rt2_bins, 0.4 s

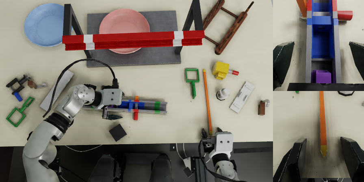R 241 -275 9, 86 5 -51, 5 -100 0, 47. L 320 38 22, -3 -71 -70, -100 4 0, 77. Camera 136 -21 830, 28 1 -96, 2 -100 0

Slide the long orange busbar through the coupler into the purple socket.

0 129 128 128 128 127 128 255 128 128 128 126 127 128 255
